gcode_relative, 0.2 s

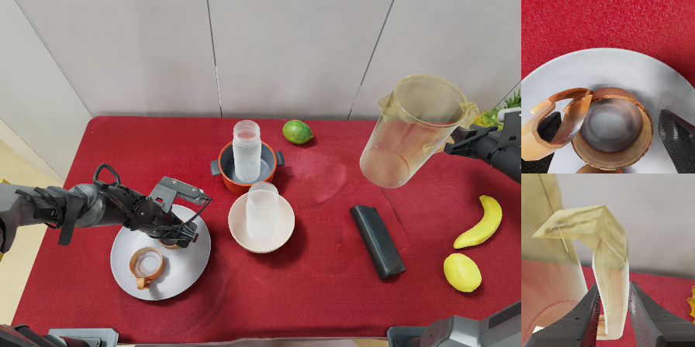R 452 -473 171, 90 18 -40, 19 -98 -1, 24. L 257 182 43, 22 -9 -97, -38 -92 0, 85. Camera -2 -1 702, 53 -2 -85, -1 -100 2

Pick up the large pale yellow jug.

T1 G91 G1 X0.0 Y1.3 Z0.3 A0.9 B0.0 C0.2 S0.0
T2 G91 G1 X1.5 Y0.9 Z16.6 A-0.2 B-0.7 C0.0 S86.9
